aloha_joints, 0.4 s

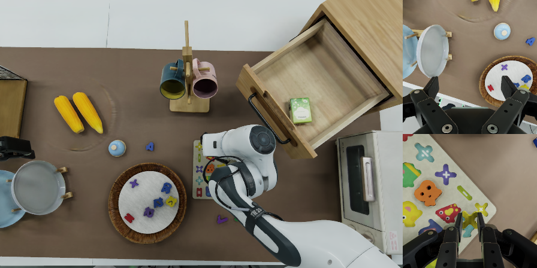R joints 0 23 28 -115 14 143 -119, 542 -37 42, 0 35 -94, 69 68 25, 25. L joints 1 -5 -2 -94 1 82 -19, 489 418 355, -10 1 -100, 35 -94 -4, 87. Camera 481 -15 859, 15 0 -99, 1 -100 0
[0.018, -0.094, -0.032, -1.642, 0.024, 1.434, -0.324, 0.99, 0.007, 0.401, 0.495, -1.999, 0.247, 2.490, -2.086, 0.28]

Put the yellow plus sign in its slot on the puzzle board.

[0.018, -0.094, -0.032, -1.642, 0.024, 1.434, -0.324, 1.00, -0.002, 0.420, 0.504, -1.980, 0.271, 2.494, -2.120, 0.00]
